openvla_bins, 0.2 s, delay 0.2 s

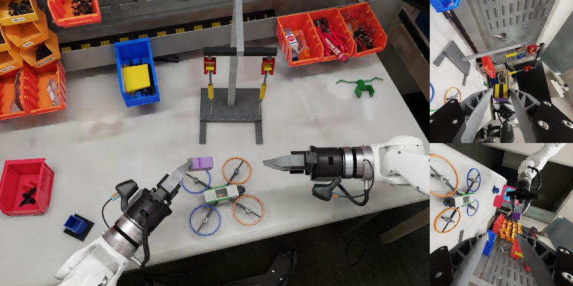R 124 41 793, -98 2 18, -18 -18 -97, 49. L -58 57 752, 63 -71 30, 15 -26 -95, 30. Camera 916, 0 -47 -88

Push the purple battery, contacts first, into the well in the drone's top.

128 128 128 128 128 128 161 142 130 138 133 141 116 0
